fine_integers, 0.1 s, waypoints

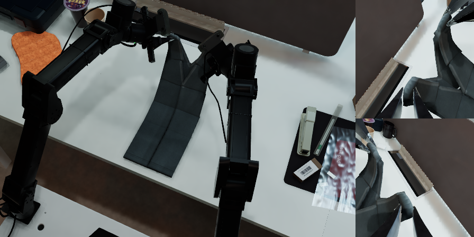R 609 -32 234, 64 67 -38, 77 -52 37, 15. L 606 116 227, 63 -62 -46, -78 -52 -36, 14. Camera -189 -271 1253, 46 21 -87, 42 -91 1
60888,-3216,23405,-20032,-14058,-16028,1517,60650,11620,22744,20998,-14256,15088,1354

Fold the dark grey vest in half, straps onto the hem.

60463,-3291,24872,-19880,-14153,-16410,0,60112,11276,24975,20543,-14486,15726,0
